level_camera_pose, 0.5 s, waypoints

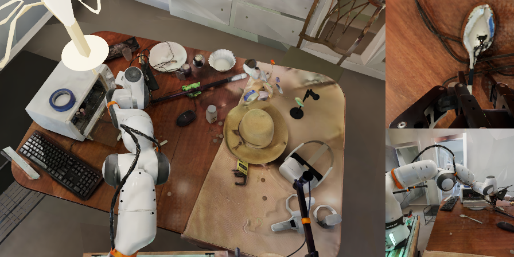R -319 1223 827, -17 91 37, 40 41 -82, 28. Camera 1251, -1 89 45, 100 1 0
R420806457483591537540541418028

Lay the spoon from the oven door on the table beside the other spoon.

R420807458481590539539543419027
